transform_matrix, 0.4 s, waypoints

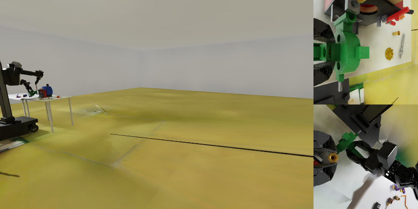R 392 -10 313, -32 38 -87, 77 64 0, 20. L 298 25 126, -5 -71 -70, -100 6 1, 38. Camera -1644 -3842 562, 90 38 -21, 39 -92 0
right matrix: -0.555 0.767 -0.323 0.392 0.665 0.642 0.382 -0.010 0.501 -0.003 -0.866 0.313; gripper: 0.020
left matrix: -0.039 -0.998 -0.053 0.298 -0.704 0.065 -0.707 0.025 0.709 0.010 -0.705 0.126; gripper: 0.038

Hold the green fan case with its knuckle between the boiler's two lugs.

right matrix: -0.554 0.768 -0.323 0.392 0.666 0.641 0.381 -0.010 0.500 -0.004 -0.866 0.313; gripper: 0.000
left matrix: -0.040 -0.998 -0.050 0.310 -0.705 0.063 -0.706 0.025 0.708 0.007 -0.707 0.125; gripper: 0.000
